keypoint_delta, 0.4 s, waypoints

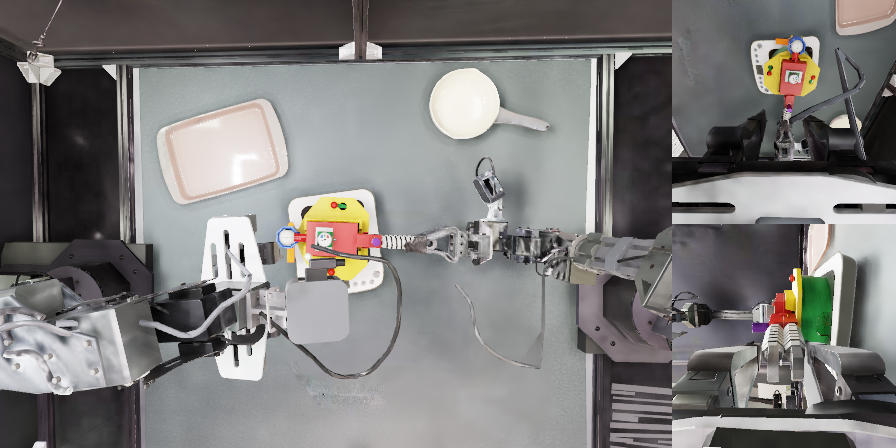R 79 675 -52, -100 1 5, 1 100 -1, 38. L -86 459 -73, 27 96 5, -7 -3 100, 36. Camera 773, -6 100 -3, 100 6 0

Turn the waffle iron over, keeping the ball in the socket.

R500500500500538500500462500 L440507490510496506515496497
